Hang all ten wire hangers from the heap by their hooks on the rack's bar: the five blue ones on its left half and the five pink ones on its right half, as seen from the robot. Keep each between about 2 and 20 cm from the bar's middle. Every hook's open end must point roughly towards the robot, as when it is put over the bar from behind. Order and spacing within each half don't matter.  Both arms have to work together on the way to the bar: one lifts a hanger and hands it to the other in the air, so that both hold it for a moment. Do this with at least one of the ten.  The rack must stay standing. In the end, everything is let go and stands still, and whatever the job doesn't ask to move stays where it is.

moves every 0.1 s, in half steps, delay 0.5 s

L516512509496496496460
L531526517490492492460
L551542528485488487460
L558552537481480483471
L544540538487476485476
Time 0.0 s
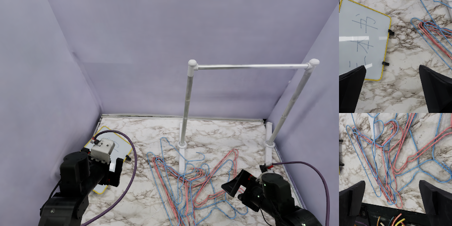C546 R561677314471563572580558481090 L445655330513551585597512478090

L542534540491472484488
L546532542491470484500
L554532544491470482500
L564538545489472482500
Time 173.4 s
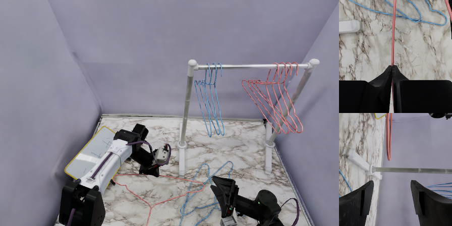C546 R542684320408515536490402515063 L491684331571568483486490401004

R468490498502482502500
R472488499502486502500
R472490501500486502500
R470496501498486500500
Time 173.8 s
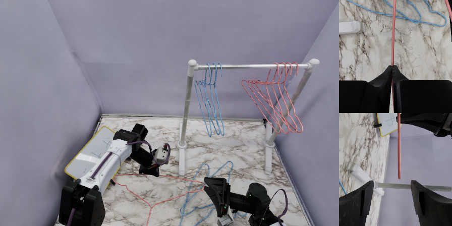C546 R535683320404513524490401511063 L491684331571568483486490401004

R470500503496486500500
R472498501496488500500
R476498501498490500500
R482498501498492500500
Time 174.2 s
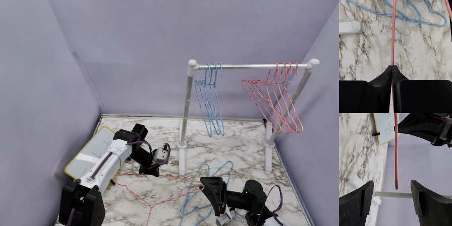C546 R532682320402511518491401508063 L491684331571568483486490401004

R486498503496494500500
R488498503496494500500
R488500503496496498500
R488502505496496498500
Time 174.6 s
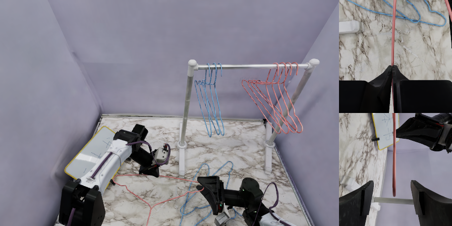C546 R529683320401511514490401508063 L491685330571568483486490402004

R490502502494496498500
R494510500494498498500
R498510498494500498500
R500508498
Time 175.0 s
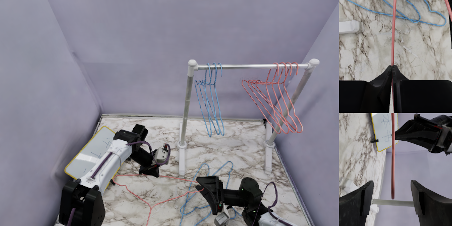C546 R528682320401510512491401507063 L491685330571568483486490402004

R502508498
R502506500
R502504500
R502504500
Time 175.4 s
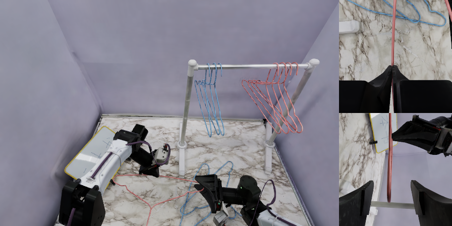C546 R527681320401510511491401507063 L491685330571568483486490402004

R502504500
hold
hold
hold
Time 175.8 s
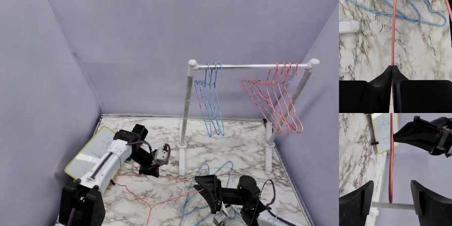C546 R527682320401510511491401508063 L491685330571568483486490402004

hold
hold
hold
hold
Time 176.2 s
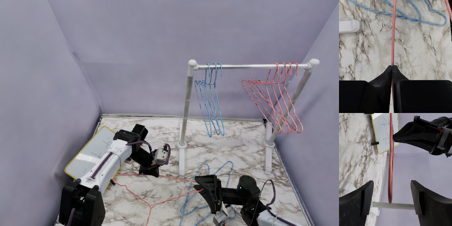C546 R527682320401510511491401509063 L491685331571568483486490401004

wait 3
R500498500500500500460
R500498500500500500460
R500498500500500500460
R500498500500500500475
R500498500500500500480
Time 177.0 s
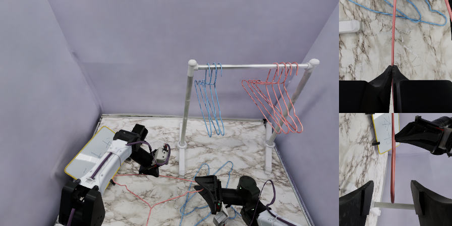C546 R527683320401511511490401510063 L491684330571568483486490401004

R500498500500500500494
hold
hold
hold
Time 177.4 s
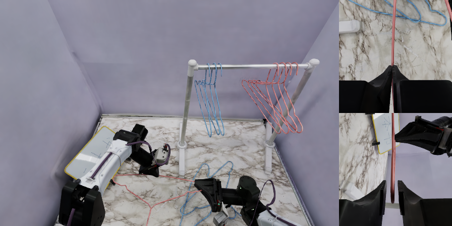C546 R527683320401511511490401510007 L491684330571568483486490401004

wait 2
L500500500498500500527
L500500500498500500527
L500500500500500500523
R500496502
R500494502
R500494502
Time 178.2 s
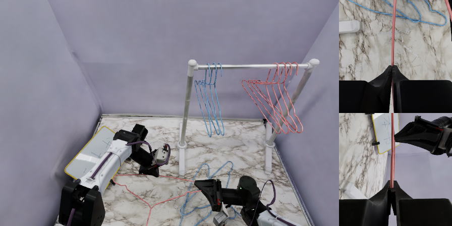C546 R527682320401511511490401509004 L491684330571568483486490401006

R498494500
R498494500 L500484500504494500507
R498494500 L500470502508490500507
R518492499 L500456502512486499505
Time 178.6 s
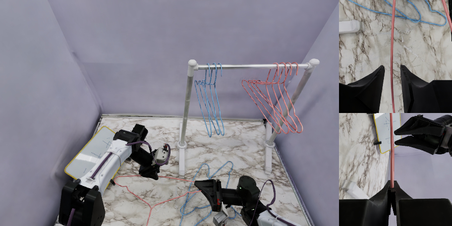C546 R527683320401512511490401511004 L491684330571568483486490401029

R536492496500500502497 L500450504514484501500
R560494491492502502497 L500454506514482501500
R577504484484504501497 L500458508514482501500
R579522474468506500497 L502460510514482501488
R575534470456506500497 L502460510516482501488
R565544469446508503497 L505464512516480501491
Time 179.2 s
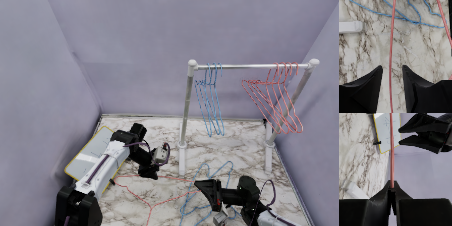C546 R529682320401511512491401510004 L491679330572568489491495401036

R559554469438510505497 L505466514516480501500
R555556471432512507497 L509476514514480501500
R553556471430514509497 L515484515512478501500
R557550475432518511497 L525498515512476501500
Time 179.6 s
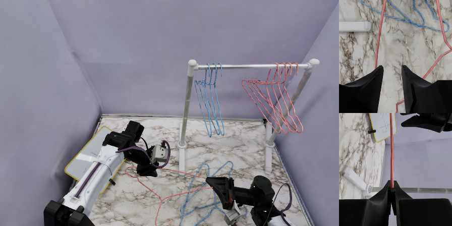C546 R542678321403509520493401513004 L490672330573569499498501400025

R559536477437522515497 L533506516512476501500
R565522483443524517497 L539512520510474502500
R569512485449526518497 L543514526512472501500
R571508485455530520497 L547518530510470502500
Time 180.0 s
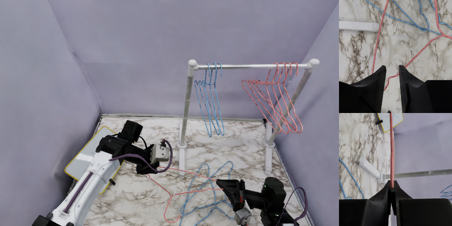C546 R552682320405513528498406535004 L491667330572569510506508400025

R573508483459532522497 L549522528510470502500
R571506483463532524497 L551520530512470499500
R573496487469534523497 L551520530512470497500
R541492488479520523497 L538510532512476497500
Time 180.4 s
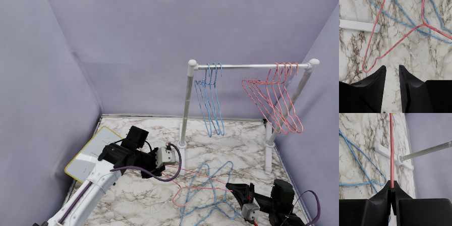C546 R564686320411518542510418556004 L496669328570570516513510401024

R541490488483522523497 L538508532512476495500
R548488494485526523497 L542512534512476495500
R542484496489522521497 L537514528510480498500
R552480502489528521497 L543520526508480498500
